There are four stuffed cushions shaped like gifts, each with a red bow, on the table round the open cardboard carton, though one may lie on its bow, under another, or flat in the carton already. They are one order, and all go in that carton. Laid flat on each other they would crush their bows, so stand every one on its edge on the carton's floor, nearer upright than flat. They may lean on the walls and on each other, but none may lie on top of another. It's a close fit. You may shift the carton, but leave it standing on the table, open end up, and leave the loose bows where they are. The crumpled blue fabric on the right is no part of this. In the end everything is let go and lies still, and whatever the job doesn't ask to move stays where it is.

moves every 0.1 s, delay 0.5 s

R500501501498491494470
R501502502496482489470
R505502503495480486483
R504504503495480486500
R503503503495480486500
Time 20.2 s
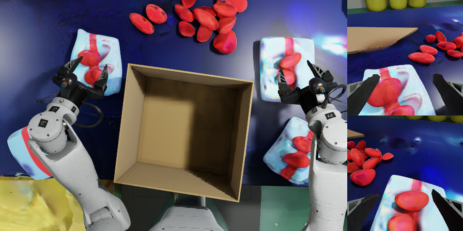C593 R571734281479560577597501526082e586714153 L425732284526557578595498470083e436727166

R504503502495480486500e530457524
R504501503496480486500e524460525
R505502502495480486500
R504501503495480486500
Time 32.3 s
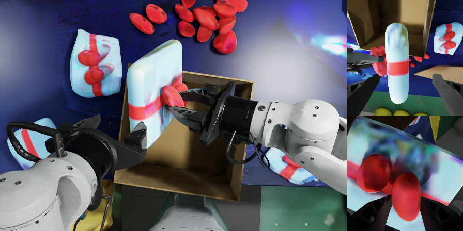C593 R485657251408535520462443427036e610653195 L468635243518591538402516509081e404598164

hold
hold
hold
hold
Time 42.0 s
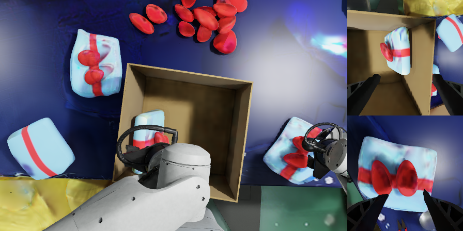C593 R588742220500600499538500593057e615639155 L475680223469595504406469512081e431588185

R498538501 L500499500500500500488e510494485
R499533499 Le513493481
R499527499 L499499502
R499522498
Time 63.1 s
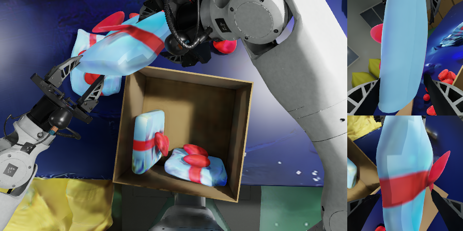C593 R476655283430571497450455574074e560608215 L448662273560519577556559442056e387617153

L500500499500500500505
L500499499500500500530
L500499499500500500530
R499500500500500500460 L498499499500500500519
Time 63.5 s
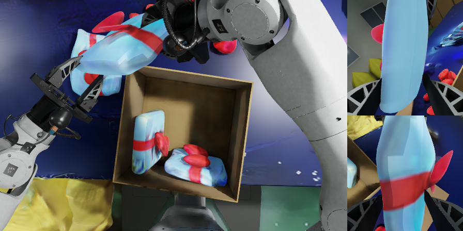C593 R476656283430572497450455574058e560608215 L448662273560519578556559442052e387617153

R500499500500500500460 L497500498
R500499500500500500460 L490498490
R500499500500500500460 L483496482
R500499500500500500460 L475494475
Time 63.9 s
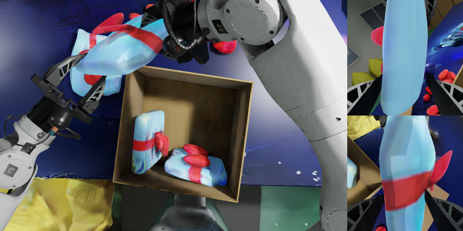C593 R476656283430572497450455574059e560608215 L448662273560519578556559442071e388616153

L471492470
R510500484502493492490 L473510485495499507484
R521501468504487484490 L477527501489500513484
R524500462505485481490 L482539512485502516491
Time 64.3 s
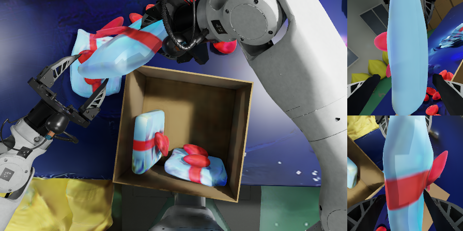C593 R476656282431572497450455574057e559608215 L446661270561518577556559442082e390615150

R524501461504485481490 L485544517484503517500e488501532
R524501461504485481490 L488548518484503516500e485506538
R524501461505485481490 L489546520484503516500
R524501461505485481490 L489548519483504517500
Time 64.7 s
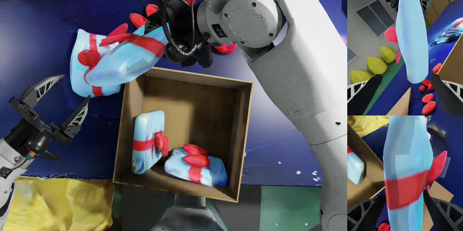C593 R478657280434575494445457572056e559607214 L438661261561523576554559440075e396610141

R524502461504485481490 L489549519483504517500
R523510465504485482490 L488552519482503517500e500508557
R523517469504486483490 L488552518482503517500e507508561
R522528475503487484490e488488477 L489552518482503516500
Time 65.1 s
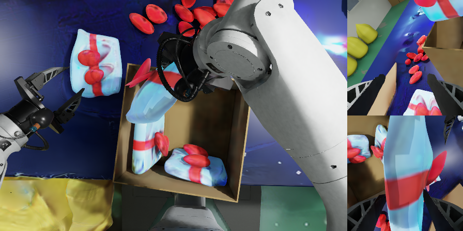C593 R491657263463592489418474552056e559599205 L430681268552557564536553423067e393610155

R521536480503488485490e483489480 L488553517481503518500
R523549486502490485490 L488554517481503518500
R521556490501491487490 L488553516482504518500e537522566
R512536492500495492490 L487553516482504519500e538533562
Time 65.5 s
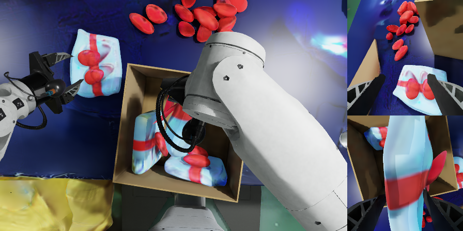C593 R501660248491599491405494531056e558592195 L425699276538581544520539410067e392611176

R505512495499499497490 L488553517482503518500
L494534509489502510500
Re496498496 L499515501496501503500
Re496498496 L499502500
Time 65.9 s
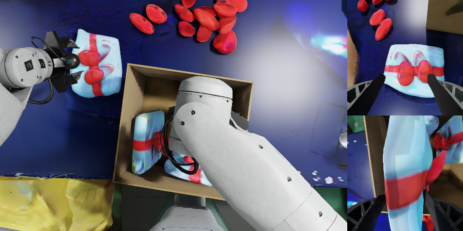C593 R510676242513599498402513515056e554589189 L419718284518596520509518402067e403614203

hold
hold
hold
R502515505500499505490
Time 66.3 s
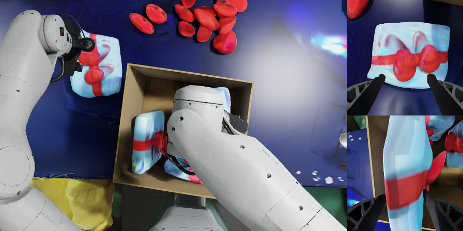C593 R512682241517598498402517512056e552589190 L416733289501600500503500400067e415625222

R505530511500499509490
R507541506499500506490
R504544501499500503490
R501547497
R501548497
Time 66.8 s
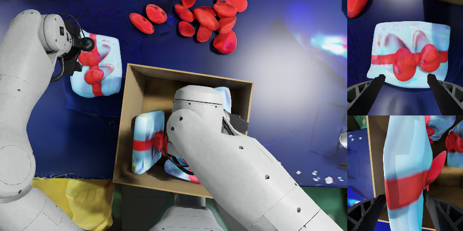C593 R512682241518598498402518512056e551589189 L415733289501600500503500400067e415626222

R501547496e498517528
R501546496e498519529
R499543496
R501539496
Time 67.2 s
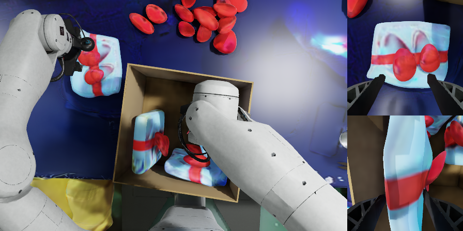C593 R513699245508600500401508511056e555593197 L415733289501600500503500400067e415626222

R501533497
R501529497
R501523498499500500504
R501519499
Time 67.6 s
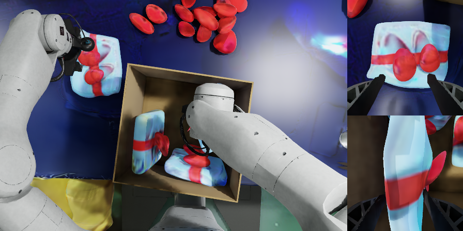C593 R513716245508600500401508512056e554599206 L415733289501600500503500400067e415626222

R500511500
R500504499
hold
hold
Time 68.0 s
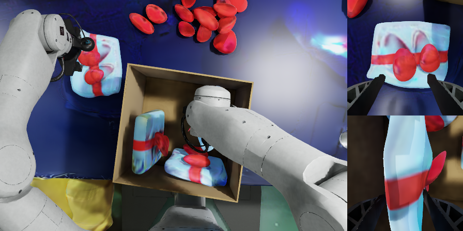C593 R513730245508600499401508511056e551605214 L415733289501600500503500400067e415626222

R500500500500500500517
R500500500500500500517
R507494498497500484510
R515488497495500468500
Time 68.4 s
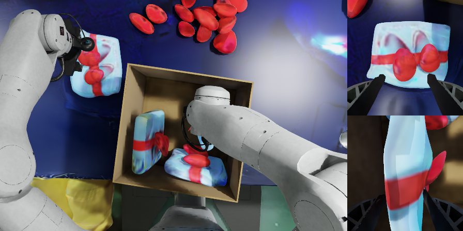C593 R513734244508600498401508511056e550607217 L415733289501600500503500400067e415626222

R511486500496498471500
R511486501497499478500
R511489501498500484490
R509494500499500488490e493512508
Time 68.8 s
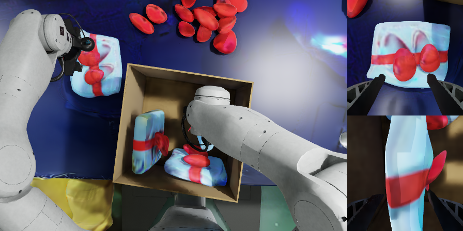C593 R513734244508600498401508511071e550607217 L415733289501600500503500400067e415626222

R501483500499500494495e506502503
R490472500
R488462504502500506518
R488458504503500510518
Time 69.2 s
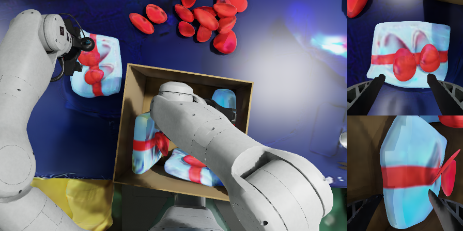C593 R520728243548588493413548510072e529610217 L415733289501600500503500400067e415626222

R489453502503500514510
R489450502503500517500
R489448502503500519500e535472463
R489448502504500519500e533476462
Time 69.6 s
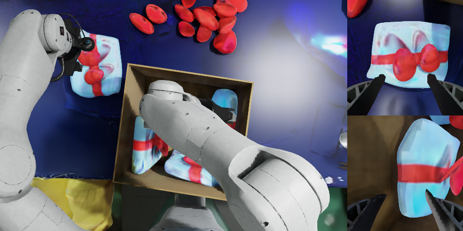C593 R522721243557582492419558509063e529611217 L415733289501600500503500400067e415626222

R491447503505500518500
R489448502504500519500
R493469501502500511500
R498489502501500503500
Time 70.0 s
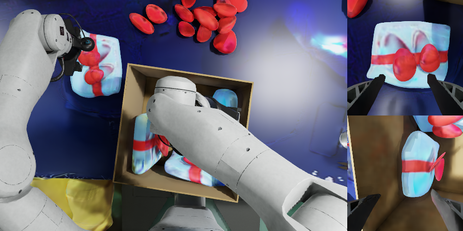C593 R516700244536593494408537510080e544598206 L415733289501600500503500400067e415626222

hold
hold
hold
L500516501
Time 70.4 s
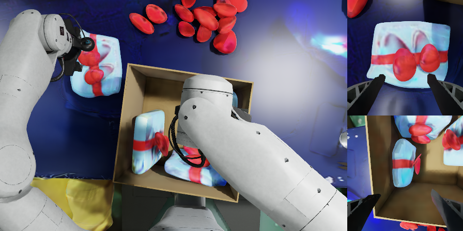C593 R512681244512599497401512512080e558592195 L415733289501600500503500400067e415626222

L501532503
L501537500
Re491495493 L501533499
Re489494492 L501526500
R502499501 L502522499
R500493504500510505500 L502513499500500500460
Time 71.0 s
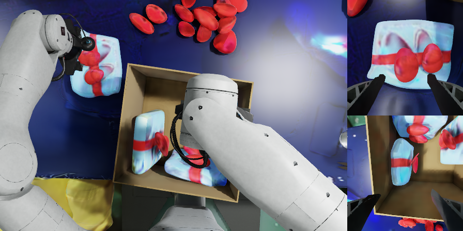C593 R512679245510599498401511512080e559592194 L415735290500600501504501400067e415627223

R500487507499519509500 L501506497500500500460
R501483510499522510500 L501502499501500500460
R501482510499522509500e499495489 L501501499501500500460
R501482511499523509500e498495488 L500475499499497497460
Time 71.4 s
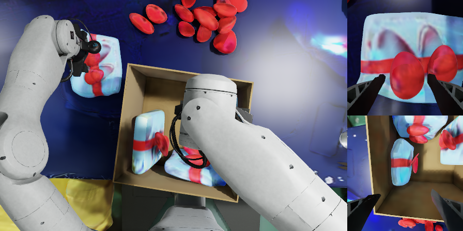C593 R512679245511599498401511511080e558591192 L415749290500600500504500400067e416635227

R502482512500523509500 L500450499498495494460
R501482511500522510500 L499436506500490489490
R501482511500522510500 L500437505499487485490e474485478
R501482512500522509500 L499440505499485483490e472493479
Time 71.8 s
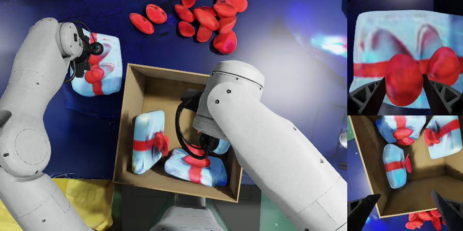C593 R511674246498600494407500537080e560591191 L416752290500600500504500400048e416636227

R501482512500523509500 L500442505499484481490
R500482512500523510500 L500442504498483481490
R501481512501522510500 L499442504497483481490
R502481512501522509500 L500443504498483481490
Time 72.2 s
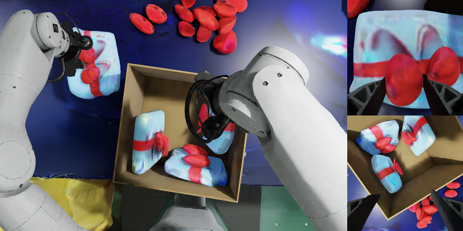C593 R511668250482598494425490565080e563590187 L417734288512599496514495401048e412629222

R502482511500523509500 L500445504498483481490
R501482512500523509500 L509449501497483481490
R502482512501522509500 L515454501497483481490
R502482511501522509500 L526460498498484481490
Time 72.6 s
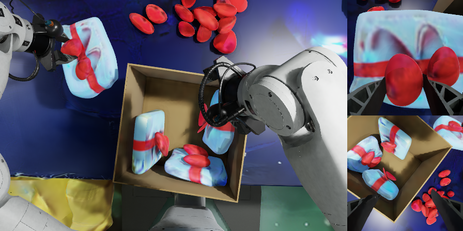C593 R510661254467594499453484587080e566590184 L417710288539592498534484407047e403627215

R503482511500523509500e508501484 L533465496498484481490
R503482512500523509500e508501485 L543469493497485480490
R501481511501522509500 L548473493497484480490e471516465
R502482511501522508500 L552476491498485480490e472523466
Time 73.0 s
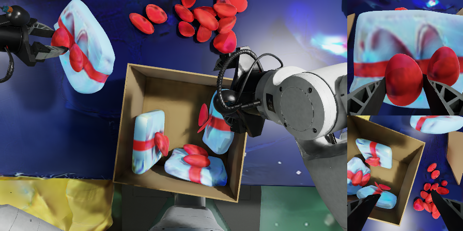C593 R510654257457590508483483597080e569590179 L419691289559580506549470418047e398627210

R504482511501522508500 L553475490498485479490
R504482511500523508500 L552476489497485480490
R504482512500523508500 L552476489497485480490
R505482512501523508500e493497483 L552476490497485480490
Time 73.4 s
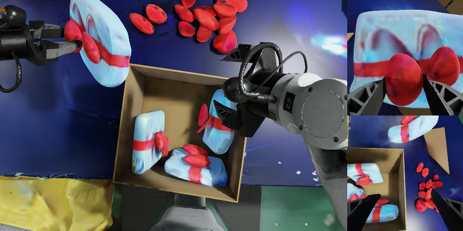C593 R510646262449583523522486597080e573590173 L435677289577560523558449436047e389627196

R506482512501523508500e488496482 L552477490497486481490
R505482511501523508500 L552478489497486481490
R506483512500524507500 L553480488496485481490
R507489508501515503500 L533492489497493490490
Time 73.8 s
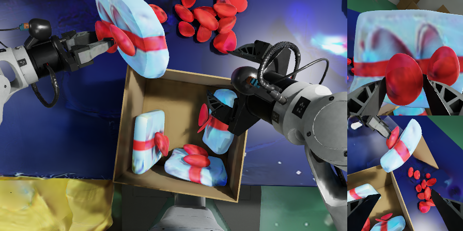C593 R509639266448577538554495584080e573590167 L457668288583537542554431453047e381635185

R508495505502505499500 L514502491
R507497504502502499500
R506497504502502499500
R505497504502503499500
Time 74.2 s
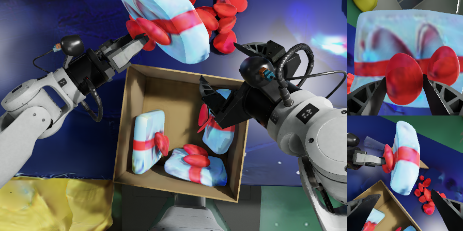C593 R509632269452571552578507562080e568588161 L477658287578514562541415468047e379637183

R505497504502503499500
R504498502
R503499502
hold
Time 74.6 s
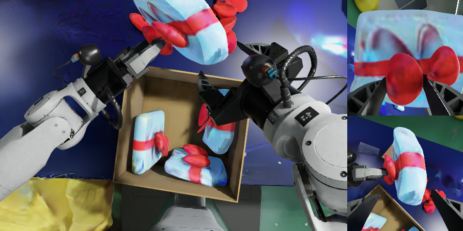C593 R509631270455571554582508557080e564587158 L483657285577511563537412470047e380636185

hold
hold
hold
hold
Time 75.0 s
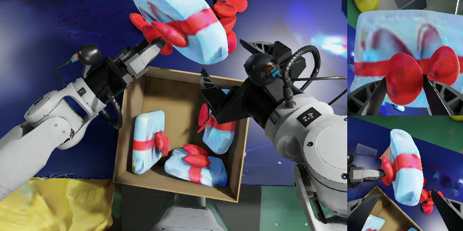C593 R510630271456570556583507556080e564587158 L483657285577511563537412470047e380636185

R495511509
R491522518
R489528519
R487526518
R488522515499499501489
R490519512499499501489
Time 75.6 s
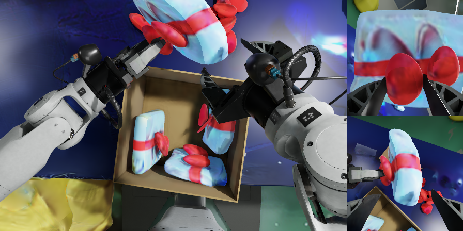C593 R510630272457569557583507555080e563587159 L483657285577511563537412470047e380636185

R494511507499500500460
R496505503499500500460 Le498507500
R499501502500500500460e506501504 Le498507500
R499502500500500500460e506502503
